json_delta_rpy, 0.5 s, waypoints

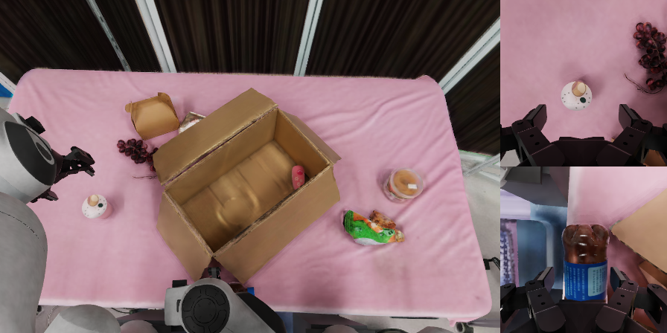R 126 55 53, 0 5 -100, 100 8 1, 68. L 367 389 176, -1 0 -100, 65 -76 0, 85. Camera 161 -19 855, 36 0 -93, 2 -100 1

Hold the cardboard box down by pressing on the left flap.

{"right": {"position": {"x": 10.2, "y": -8.1, "z": 173.4}, "rotation": {"roll": -1.8, "pitch": -3.7, "yaw": -13.2}}, "left": {"position": {"x": 0.0, "y": 0.0, "z": 0.1}, "rotation": {"roll": -0.1, "pitch": -0.1, "yaw": 0.0}}}
